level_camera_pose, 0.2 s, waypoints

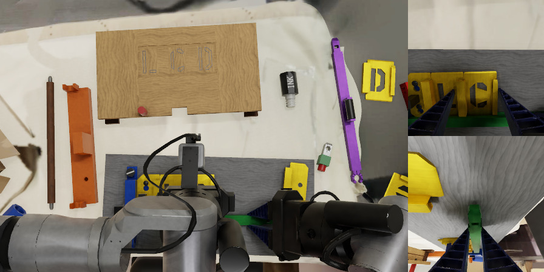R 116 733 -97, -46 89 0, 0 0 -100, 20. L 5 730 -37, 4 97 25, 100 -4 0, 74. Camera 749, 3 100 10, 100 -3 0
R529683226454589500500500400020 L501682241504597525600496500074

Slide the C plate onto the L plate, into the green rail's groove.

R531680226454589499501500400032 L501677240505597525600495500072
